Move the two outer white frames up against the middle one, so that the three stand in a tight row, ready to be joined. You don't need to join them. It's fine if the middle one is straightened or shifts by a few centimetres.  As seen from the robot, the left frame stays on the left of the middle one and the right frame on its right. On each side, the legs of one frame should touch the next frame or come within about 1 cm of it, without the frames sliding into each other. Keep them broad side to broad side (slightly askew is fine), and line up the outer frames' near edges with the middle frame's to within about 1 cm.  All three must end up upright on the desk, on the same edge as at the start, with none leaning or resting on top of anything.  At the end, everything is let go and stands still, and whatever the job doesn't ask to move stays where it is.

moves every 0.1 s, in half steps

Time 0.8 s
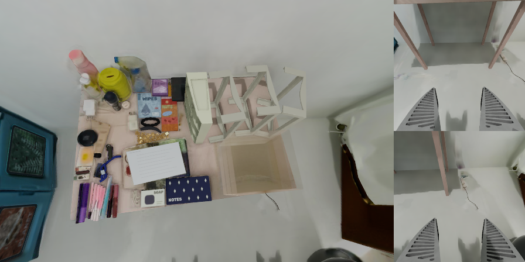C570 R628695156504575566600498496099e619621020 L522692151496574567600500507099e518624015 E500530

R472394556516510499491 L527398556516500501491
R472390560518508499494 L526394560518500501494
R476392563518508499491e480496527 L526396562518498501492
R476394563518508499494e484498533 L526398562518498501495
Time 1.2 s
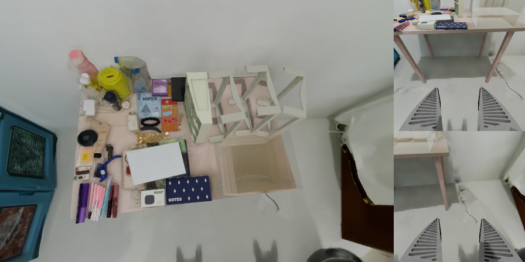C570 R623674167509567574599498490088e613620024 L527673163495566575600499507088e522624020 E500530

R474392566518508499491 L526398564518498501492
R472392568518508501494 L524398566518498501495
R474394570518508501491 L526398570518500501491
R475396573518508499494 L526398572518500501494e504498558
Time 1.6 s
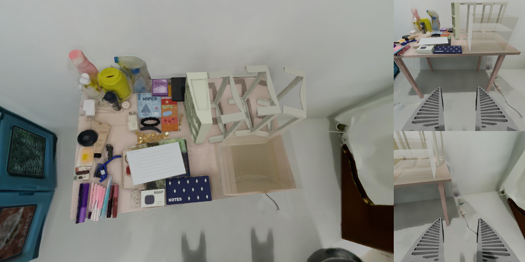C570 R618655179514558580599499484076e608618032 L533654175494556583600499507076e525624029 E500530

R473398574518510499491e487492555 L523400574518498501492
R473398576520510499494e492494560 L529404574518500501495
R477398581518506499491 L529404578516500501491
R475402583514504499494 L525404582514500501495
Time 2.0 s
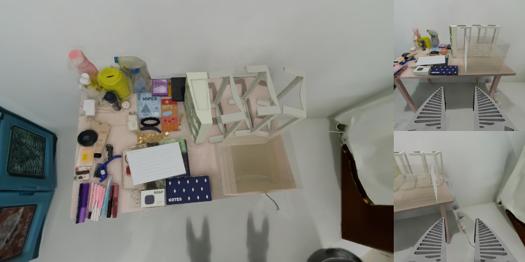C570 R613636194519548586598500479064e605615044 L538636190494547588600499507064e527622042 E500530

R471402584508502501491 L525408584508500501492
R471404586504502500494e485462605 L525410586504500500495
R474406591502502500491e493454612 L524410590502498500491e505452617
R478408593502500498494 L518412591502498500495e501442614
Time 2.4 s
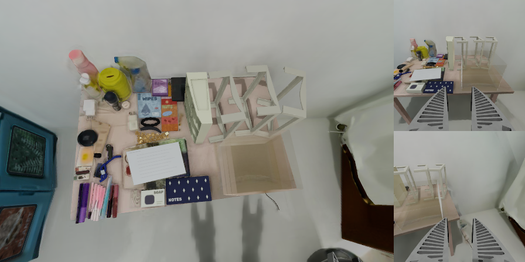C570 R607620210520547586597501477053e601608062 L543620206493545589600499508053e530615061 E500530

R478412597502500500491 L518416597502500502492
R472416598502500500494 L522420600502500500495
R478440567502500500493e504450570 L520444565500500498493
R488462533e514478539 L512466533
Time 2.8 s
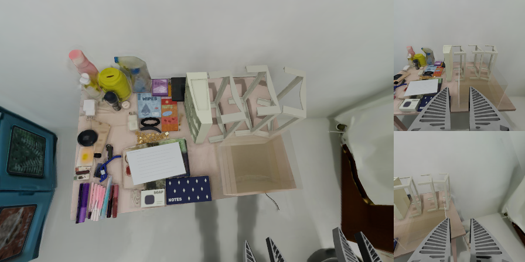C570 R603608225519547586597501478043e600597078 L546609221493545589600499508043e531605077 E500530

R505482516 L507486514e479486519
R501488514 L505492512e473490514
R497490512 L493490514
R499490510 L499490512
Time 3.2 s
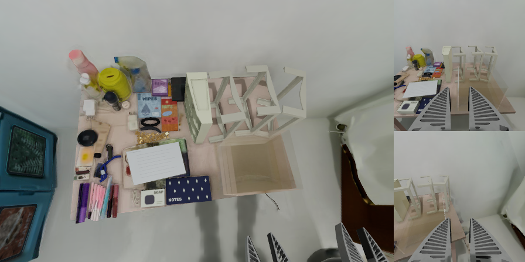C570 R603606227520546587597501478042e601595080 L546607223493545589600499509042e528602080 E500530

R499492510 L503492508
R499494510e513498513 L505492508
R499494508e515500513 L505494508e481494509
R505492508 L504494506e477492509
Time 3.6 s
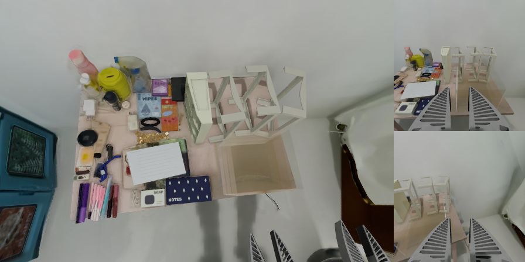C570 R603606228519546586597501477042e602595082 L547607224494546589600498508042e527601082 E500530

R501492508 L496494506
R498492506 L500494506
R498492506 L506494506
R498494506 L506494506
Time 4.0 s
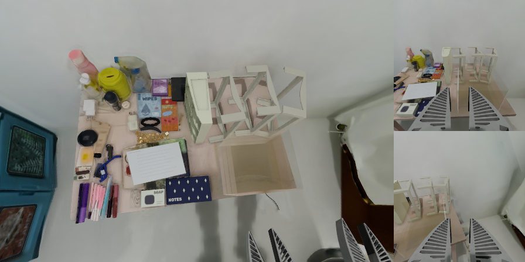C570 R603605229520546586597501477042e602594083 L546606225493545589600499509042e525600083 E500530

R498494506 L506494506e482492507
R500494506 L506494506e477492509
R500494506 L494494508
R500496506 L498494506
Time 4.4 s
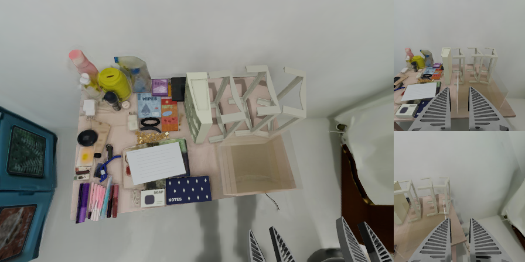C570 R602604230520546587597500477042e602593084 L546605226493545589600499509042e523599084 E500530

R500496506 L504494504
R498494506 L506496506
R498496506 L506496504e488494505
R498496504e508500506 L506496502e488496503
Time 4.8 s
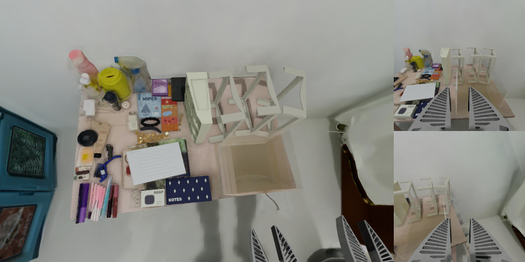C570 R602604231520546586597501478042e602592085 L547605227493545589600498508042e522598085 E500530

Re510502505 L496496502
R506496502
hold
hold
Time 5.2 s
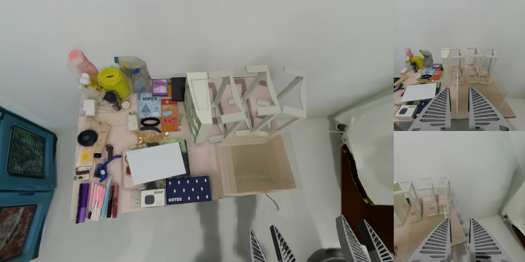C570 R602604231520546586597501477042e603593085 L547605227493545589600499508042e521597085 E500530

hold
B505500500
B510500500
B515500500
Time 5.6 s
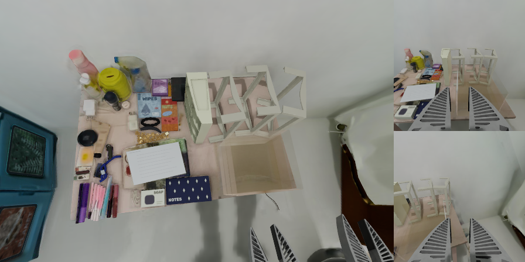C570 R602604232520546587597501477042e603593086 L547605228493545589600498508042e521597086 E500530

B519500500
B521500500
B521500500
B521500500
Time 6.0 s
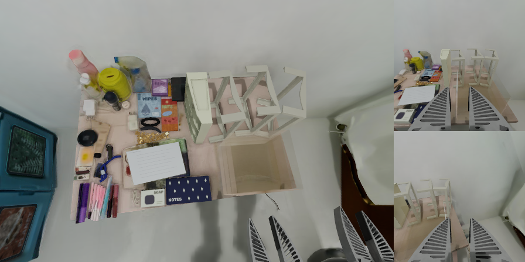C570 R602604236520546587597501477042e603593090 L547605232493545589600498508042e521597090 E500530

B522500500
B522500500
B522500500
B522500500
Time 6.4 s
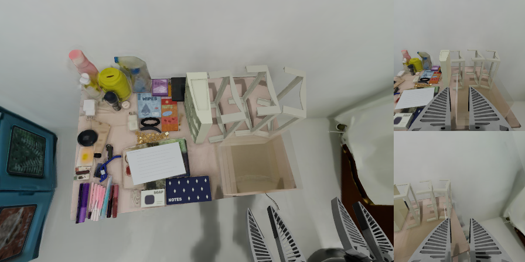C570 R602604241520546587597501477042e603593095 L546605237493545589600498508042e521597095 E500530

B522500500
B522500500
B522500500
B522500500
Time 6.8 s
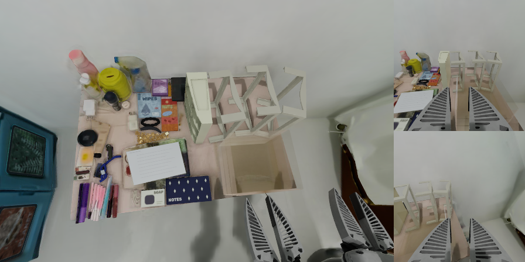C570 R601604246520546587597501477042e603593100 L546605242493545589600498508042e520597101 E500530

B522500500
B522500500
B522500500
B522500500
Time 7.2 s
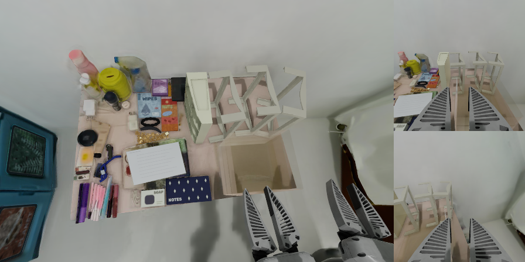C570 R601604251520546587597501477042e602593106 L546605247493545589600498508042e520597106 E500530

B522500500
B522500500
B522500500
B522500500
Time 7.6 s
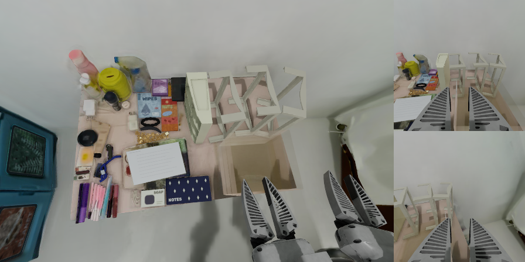C570 R601604257520546587597501477042e602593111 L545605252493545589600498508042e520597111 E500530

B522500500
B522500500
B521500500
B521500500
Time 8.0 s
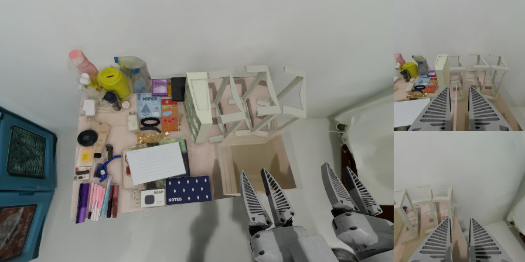C570 R600604262520546587597501477042e602593116 L545605257493545589600498508042e519597116 E500530

B521500500
B522500500
B522500500
B522500500
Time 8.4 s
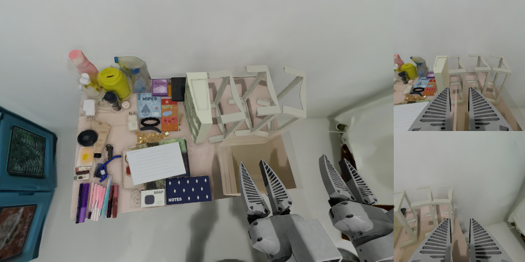C570 R600604267520546587597501477042e601593121 L545605262493545589600498508042e519597121 E500530

B522500500
B522500500
B522500500
B522500500
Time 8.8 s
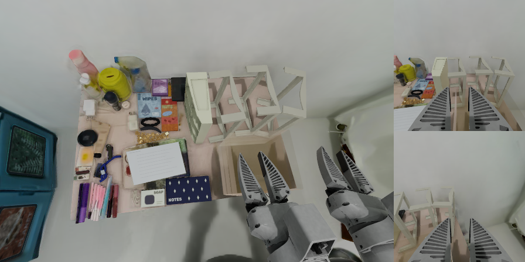C570 R600604272520546587597501477042e601593126 L544605268493545589600498508042e519597126 E500530

B522500500
B522500500
B522500500
B522500500
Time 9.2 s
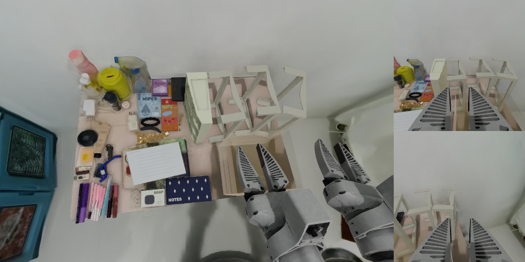C570 R599604277520546587597501477042e601593131 L544605273493545589600498508042e518597131 E500530

B522500500
B522500500
B522500500
B522500500
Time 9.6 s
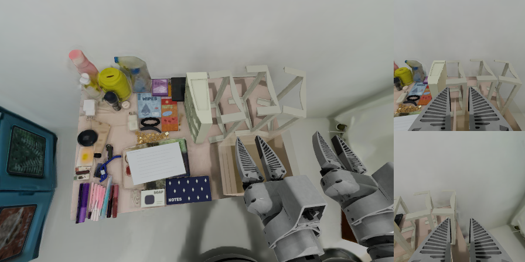C570 R599604282520546587597501477042e600593136 L544605278493545589600498508042e518597136 E500530

B522500500
B522500500
B522500500
B522500500
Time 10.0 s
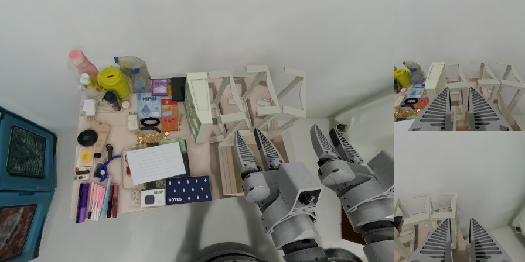C570 R599604287520546587597501477042e600593141 L543605283493545589600498508042e518597141 E500530

B522500500
B521500500
B521500500
B521500500
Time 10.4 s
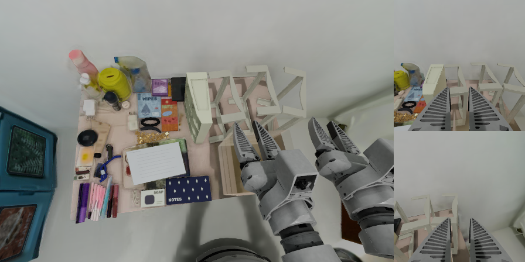C570 R598604292520546587597501477042e600593146 L543605288493545589600498508042e517597146 E500530

B522500500
B522500500
B522500500
B522500500
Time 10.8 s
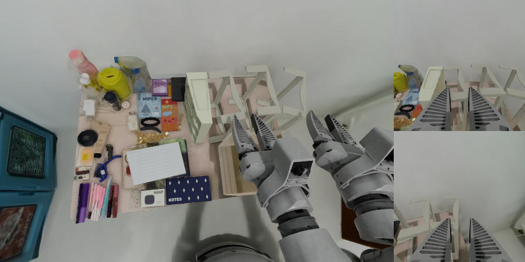C570 R598604297520546587597501477042e599593151 L543605293493545589600498508042e517597151 E500530

B522500500
B522500500
B522500500
B517500500
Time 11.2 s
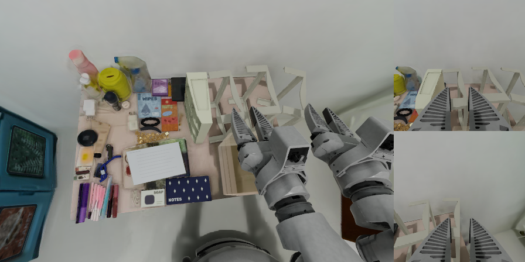C570 R598604302520546587597501477042e599593156 L543605298493545589600498508042e517597156 E500530

B512500500
B507500500
hold
hold
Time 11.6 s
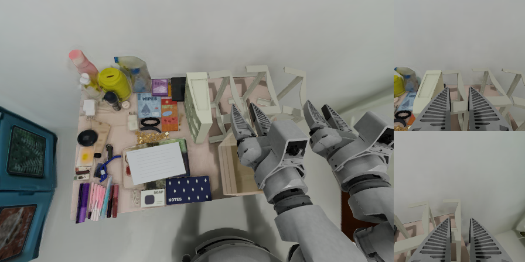C570 R598604304520546587597501477042e599593158 L542605300493545589600498508042e517597158 E500530

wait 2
B507500500
B511500500
B516500500
B520500500
B522500500
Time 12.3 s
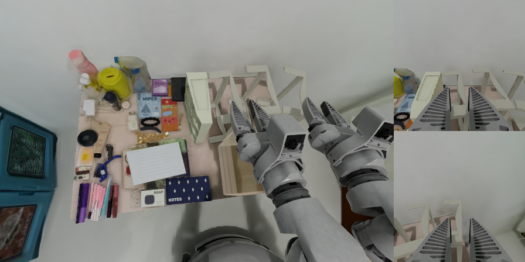C570 R597604307520546587597501477042e599593161 L542605303493545589600498508042e517597161 E500530

B522500500
B517500500
B512500500
B507500500
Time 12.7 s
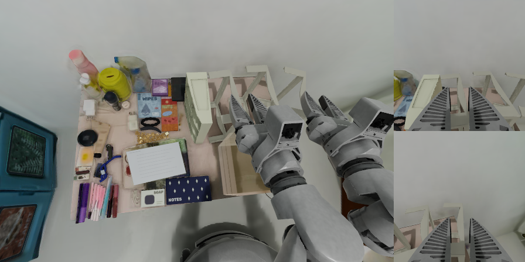C570 R597604311520546587597501477042e599593165 L542605307493545589600498508042e516597165 E500530

hold
hold
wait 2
R501506510
R505512520498500502500
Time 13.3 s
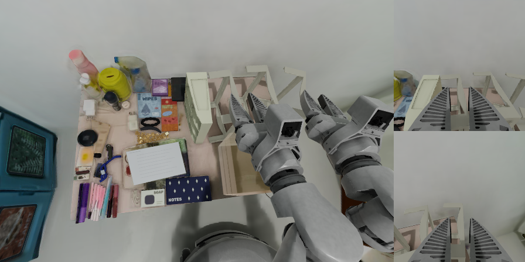C570 R597605313520546586597501477042e599592166 L542605308493545589600498508042e516597166 E500530

R504514524
R506512524498498502500
R507516522
R509516523
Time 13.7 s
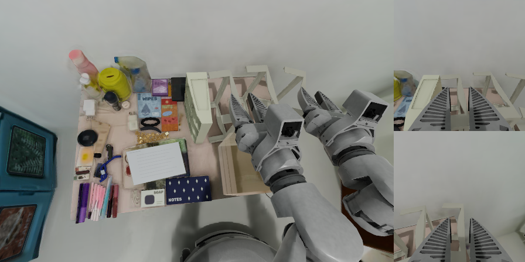C570 R598608317519548586598501478042e600590169 L542605308493545589600498508042e516597166 E500530

R505518520498500502500
R505516518
R505512516
R505512514
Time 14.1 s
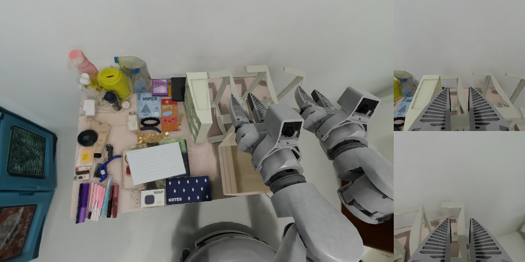C570 R599611320518548586598501478042e601589171 L542605308493545589600498508042e516597166 E500530

R503510510498500500500
R503510508
R503508508
R505510508
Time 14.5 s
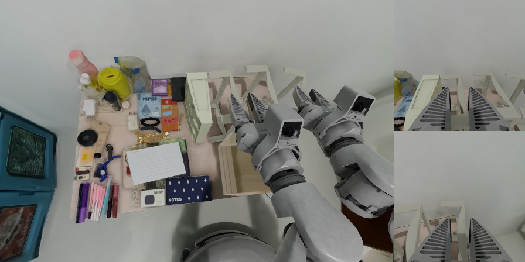C570 R599613322518549585598501478042e602588172 L542605308493545589600498508042e516597166 E500530

R505508508e514502507
R503508508e514502507
R508506506
R506506504
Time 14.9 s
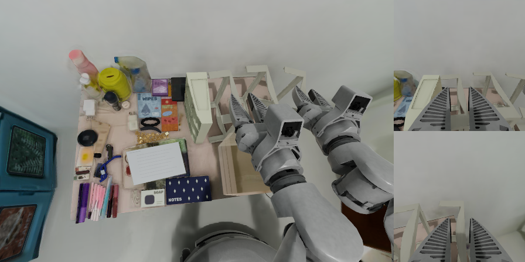C570 R600615323519549585598501478042e603588173 L542605308493545589600498508042e516597166 E500530

R500504504
R498504504
R498504504
R498504504
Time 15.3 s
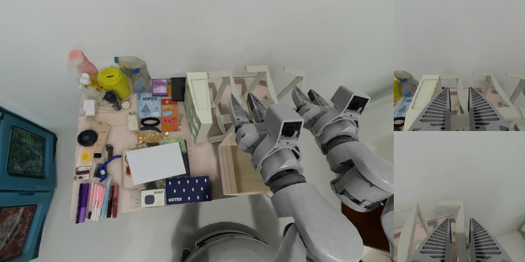C570 R600616324519549585598501478042e604588173 L542605308493545589600498508042e516597166 E500530

R498504504
R498504504
R498504504
R500502504
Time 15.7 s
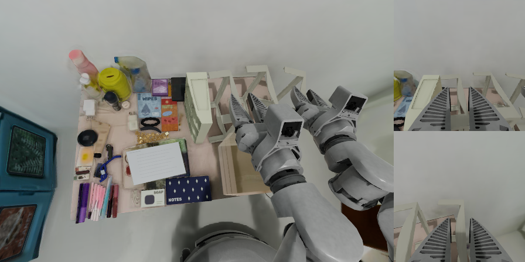C570 R600617324518549585598501478042e604587173 L542605308493545589600498508042e516597166 E500530

R500500502500500500469
R500498502500500500469
R500498500500500500485
R500498500500500500492
